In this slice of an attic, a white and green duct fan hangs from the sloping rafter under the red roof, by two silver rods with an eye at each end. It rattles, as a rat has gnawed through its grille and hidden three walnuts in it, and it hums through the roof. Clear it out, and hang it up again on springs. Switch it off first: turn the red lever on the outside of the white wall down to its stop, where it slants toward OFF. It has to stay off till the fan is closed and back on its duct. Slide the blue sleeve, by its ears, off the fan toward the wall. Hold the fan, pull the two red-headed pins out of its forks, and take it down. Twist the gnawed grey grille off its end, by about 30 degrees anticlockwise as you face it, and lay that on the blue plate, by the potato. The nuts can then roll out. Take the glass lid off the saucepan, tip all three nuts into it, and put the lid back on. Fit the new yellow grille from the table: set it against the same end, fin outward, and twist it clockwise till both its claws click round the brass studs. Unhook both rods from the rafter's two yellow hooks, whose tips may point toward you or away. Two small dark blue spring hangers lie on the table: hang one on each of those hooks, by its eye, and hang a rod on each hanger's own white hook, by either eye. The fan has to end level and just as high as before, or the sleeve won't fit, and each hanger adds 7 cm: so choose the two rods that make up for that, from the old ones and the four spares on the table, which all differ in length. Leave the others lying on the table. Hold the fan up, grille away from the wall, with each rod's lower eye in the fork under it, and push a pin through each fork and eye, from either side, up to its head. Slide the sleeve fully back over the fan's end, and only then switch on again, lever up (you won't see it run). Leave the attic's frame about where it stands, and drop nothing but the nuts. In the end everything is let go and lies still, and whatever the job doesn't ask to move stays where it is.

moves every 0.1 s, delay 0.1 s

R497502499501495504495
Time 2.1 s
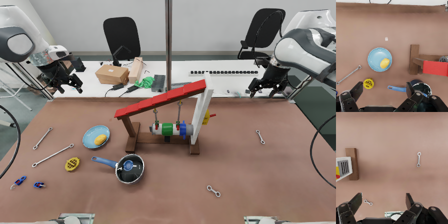C551 R617618364504600492600496495085e629562253 L379614370502600503600498501086e370562251

R493503499503490509495
R489505498504485514488
R487505496505483517493
R488504492507482519487
R488503490508481520493
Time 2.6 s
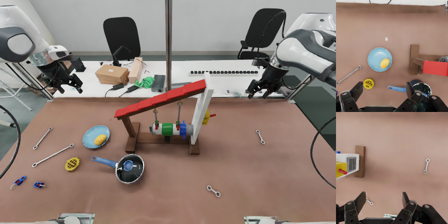C551 R613621366493600494599507509073e629562252 L379614370502600503600498501086e370562251

R487503488509481520486
R486503488510481520492
R485503488511482520485
R484504489512483520492
R484504489513484520484
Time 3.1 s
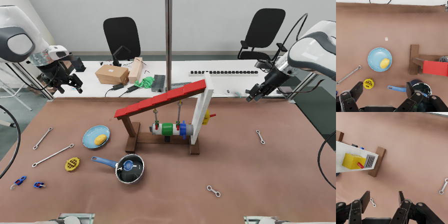C551 R607623365471596500590527535055e631561246 L379614370502600503600498501086e370562251

R484504489514485520492
R483504489515486519484
R482503489516487519491
R481503488518489519482
R481503488519490519490
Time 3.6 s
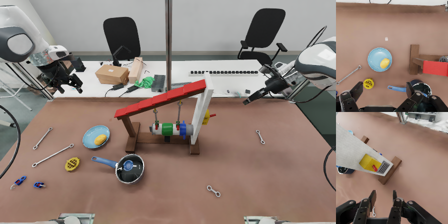C551 R601626364449586507572539557034e632560240 L379614370502600503600498501086e370562251

R480503487521492518479
R479503486522493518489
R476503486524495516479
R476504485525497515490
R475504485526501513488
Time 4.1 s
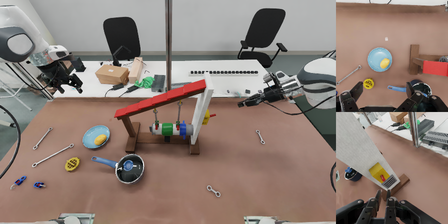C551 R593630364431569520557535574007e633559232 L379614370502600503600498501086e370562251

R474505484526503511500
R473506482526507506500
R473506481526509503500
R473506482523511499500
R475506483519511496500
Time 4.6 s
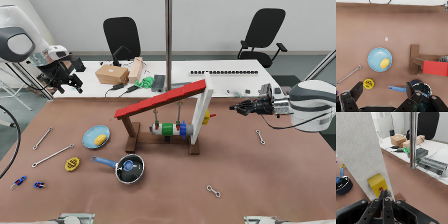C551 R582634363427552544559515580000e634559223 L379614370502600503600498501086e370562251

R483502486514509496500
R487500493509505497500
R492499499506503499500
R494498503504502500500
R494500505503502501500
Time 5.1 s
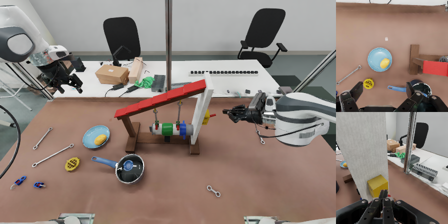C551 R575637360433548556565502576000e634560219 L379614370502600503600498501086e370562251

R493502506
R492503507
R491504509
R491502510
R492500510
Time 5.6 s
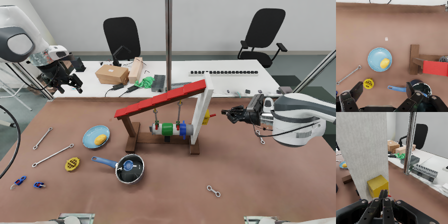C551 R573639360433547557565501576000e634559220 L379614370502600503600498501086e370562251

R494498509
R495497508
R496496507
R496495507
R497495506
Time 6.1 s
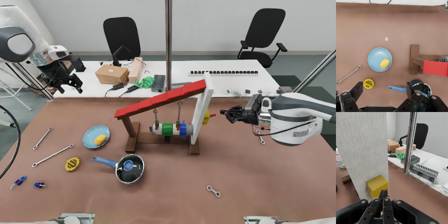C551 R573640361433548557565501576000e633559222 L379614370502600503600498501086e370562251

R497496506
R497496506
R497496506
R497496506
R497496506
R497496506
R497497505
R497499504
R498500503
hold
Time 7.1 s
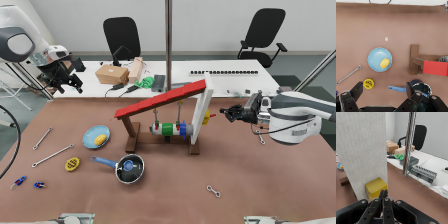C551 R572639362434547558566500575000e633559222 L379614370502600503600498501086e370562251

hold
hold
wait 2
R494506505
R486513510
R480521515
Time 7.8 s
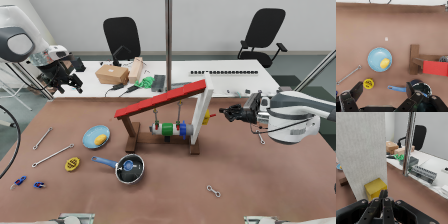C551 R571639363434546559566500575000e632559224 L379614370502600503600498501086e370562251

R477527519
R481531517
R487533515
R494533510
R498531506
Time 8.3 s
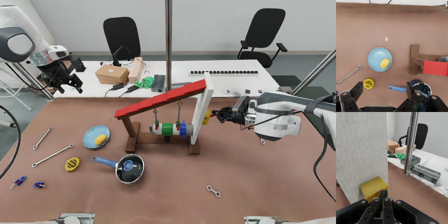C551 R564649368434547558566500575000e628559234 L379614370502600503600498501086e370562251

R500529503
R501530501
R501532500
R501534499
R501527499
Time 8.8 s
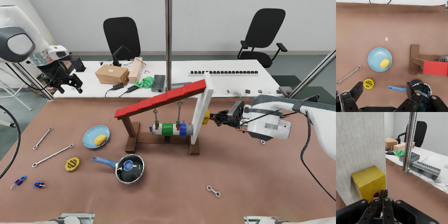C551 R564659369435547560567499574000e626560241 L379614370502600503600498501086e370562251

R500521497
R499518494
R498517492498498500500
R499506491498498500500
R501497490498497500500
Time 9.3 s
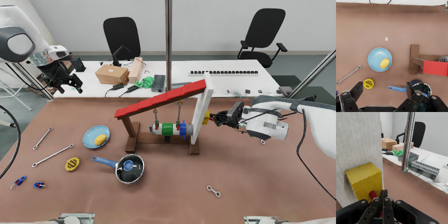C551 R565661371435546561568499573000e625560244 L379614370502600503600498501086e370562251

R503491479498497500500
R505486467498497500500
R507486453498498500500
R509486440498498500500
R508489443498498500500
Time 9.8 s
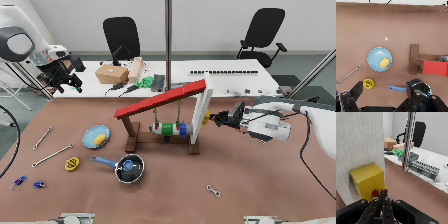C551 R565659367435546560568499574000e626560240 L379614370502600503600498501086e370562251

R505493441492496500500
R502496441487495500500
R502497453488496500500
R498500458484496499514
R495504461480495498505
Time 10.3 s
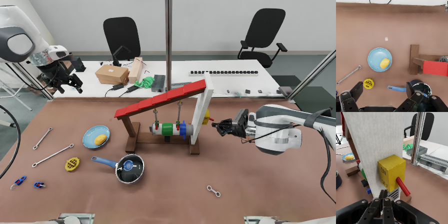C551 R564659351433553552564506576001e630559228 L379614370502600503600498501086e370562251

R492507462476495496506
R489509461474495495495
R488510460474496493505
R489511460474498491500
R490510462475501488505
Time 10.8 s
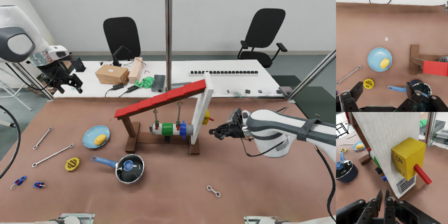C551 R559663341435569531561524575009e630559226 L379614370502600503600498501086e370562251

R492510465476503486500
R493511467478506483505
R494513468480508480500
R495515469484510478506
R496516470487512476500
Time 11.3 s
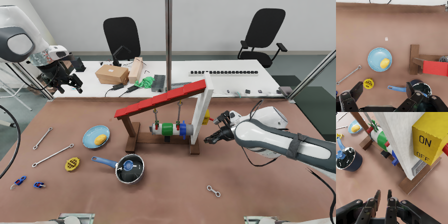C551 R551667330449585513570532564016e627559224 L379614370502600503600498501086e370562251

R498517472490513475506
R499517474491514474500
R500517480494515474506
R500517486496517474500
R499518498501518476505
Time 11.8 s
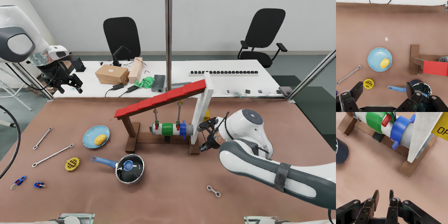C551 R545671319477597510585516550023e622560223 L379614370502600503600498501086e370562251

R499518508505518477500
R498518517510518480500
R498518523513519482500
R497518526516518486500
R497517527519517490500
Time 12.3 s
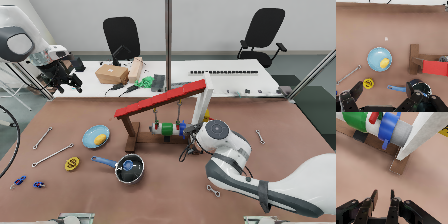C551 R539677320503597523594490532027e616561233 L379614370502600503600498501086e370562251

R497516528521516493500
R497515528523515495500
R496514528524514499500
R495513529525513502500
R494513528525511505500
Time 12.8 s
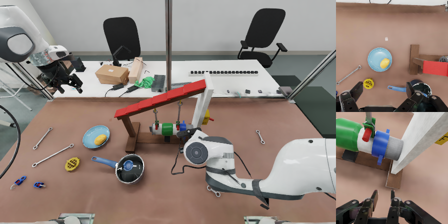C551 R533682328512587547597480513027e614563248 L379614370502600503600498501086e370562251

R494512528526509507500
R494511528526507510500
R494510529526505512500
R495509529525504512500
R497508528523504512500
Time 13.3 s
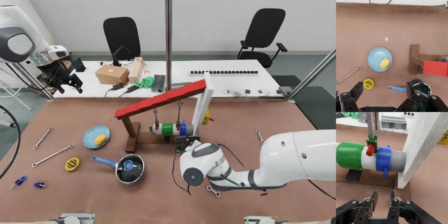C551 R527688335506572569600490501027e612567259 L379614370502600503600498501086e370562251

R501505523518503508500
R504504522513502505500
R505502522509502503500
R505499524508502502500
R505499523508502501500
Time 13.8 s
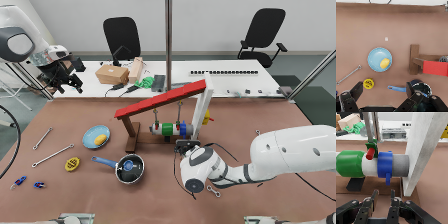C551 R525692339502563578600499498027e609571265 L379614370502600503600498501086e370562251

R505499522508501501500
R504499517507501501500
R505499517507501501500
R505498518507501501500
R505498519507501501500
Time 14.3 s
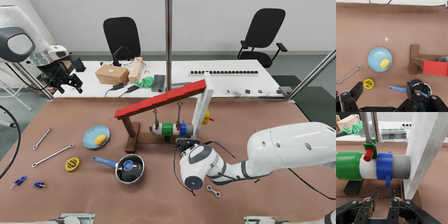C551 R525694343502562578600499498027e609573269 L379614370502600503600498501086e370562251

R506497517507501501500
R505496514506501501500
R505495512506501500500
R505494512507501500500
R506494511507501500500
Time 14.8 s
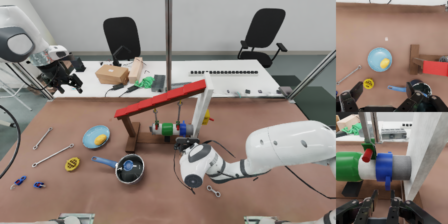C551 R525695344502562578600500498027e608573270 L379614370502600503600498501086e370562251

R506494511507501500500
R506494512506501500500
R506494512506501501500
R507494512506501501500
R507494512506501500500
R507494511506501500500
R507494511506501500500
R507494511506501500500
R507496515506501500500
R506499519506501500500
R505500516505501501500
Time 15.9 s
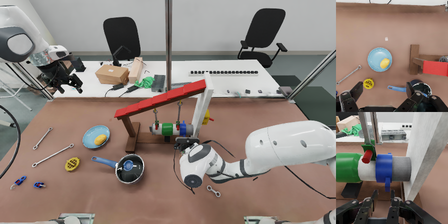C551 R526695346503561579600499497027e608574270 L379614370502600503600498501086e370562251

R503502516505501501500
R502502515504500501500
R502502514504500501500
R502502515504500501500
R502502515504500501500
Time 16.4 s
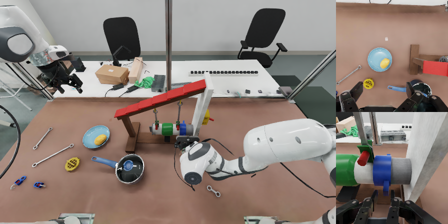C551 R526696349503560580600499497027e608575272 L379614370502600503600498501086e370562251

R502502515504501501500
R502501513504501501500
R502499510504500501500
R502497508504500501500
R502496507504500501500
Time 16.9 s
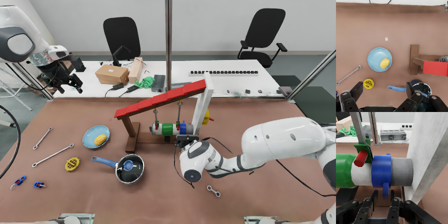C551 R526698351503560580600499497027e608577275 L379614370502600503600498501086e370562251

R502495507504500501500
R502495507504500501500
R503496507504500501500
R503496506504500501500
R503496506504500501500
R503496506504500501500
R503496506504500501500
R503496506504500501500
R503497505504501500500
R503498503
R502499500
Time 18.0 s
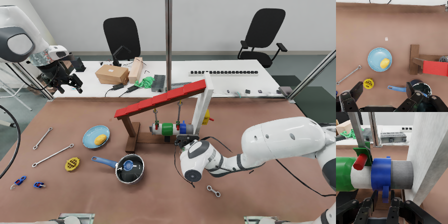C551 R527697353502558581600500497027e608577275 L379614370502600503600498501086e370562251

hold
hold
R502500501
R502500501
R502500500
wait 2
R501500500500500500473
R501500500500500500473
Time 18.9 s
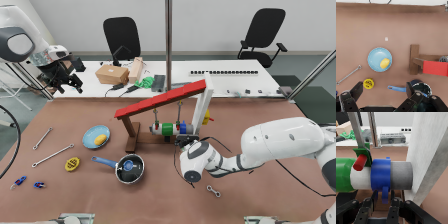C551 R527697353503557582600500497026e607577275 L379614370502600503600498501086e370562251

R501500500500500500475
R503499498500499500488
R503499498500499500487
R503499498500499500487
R503499498
R503499498
R503499498
R503499498
